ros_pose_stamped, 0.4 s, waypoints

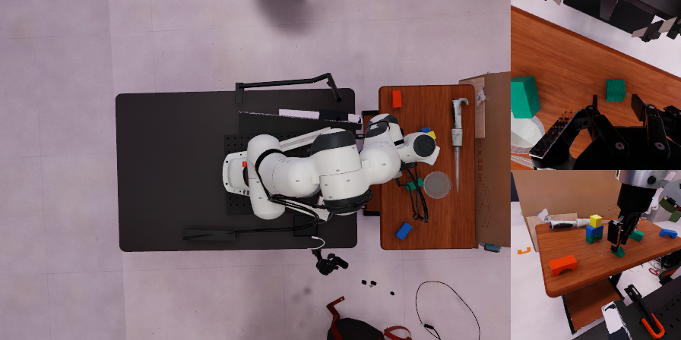R 477 98 29, 2 0 -100, -40 91 -1, 55. Camera 9 69 2018, -3 -3 -100, 100 2 -3
pose: {position: {x: 0.4774, y: 0.0977, z: 0.0293}, orientation: {x: -0.207, y: 0.978, z: -0.004, w: 0.009}}
gripper: {position: 0.0546}

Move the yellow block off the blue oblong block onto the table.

pose: {position: {x: 0.5604, y: 0.1402, z: 0.1223}, orientation: {x: -0.178, y: 0.984, z: -0.003, w: 0.003}}
gripper: {position: 0.0538}
